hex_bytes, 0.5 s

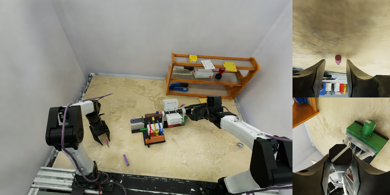R 263 709 459, -21 73 65, 12 68 -72, 38. L -228 804 309, 15 96 -25, 84 1 54, 39. Camera 819, 1 79 62, 100 -2 0

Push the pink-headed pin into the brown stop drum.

800800800800800800BBE80180180280981B806929
